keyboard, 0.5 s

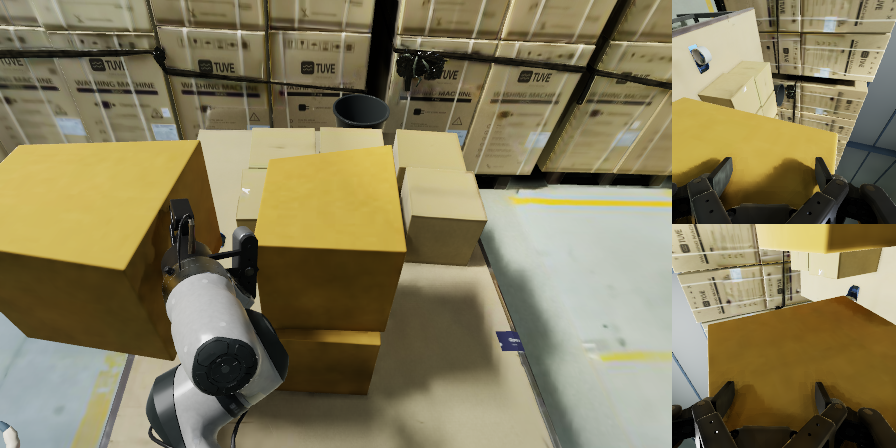R -247 542 494, -43 31 85, -6 93 -37, 89. L -555 530 531, 51 29 81, 5 -95 31, 89. Camera 1235, 4 72 69, 100 -5 0

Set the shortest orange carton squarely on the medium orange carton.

R> d25 r109 s14 x1 L> d18 r109 s15 x1
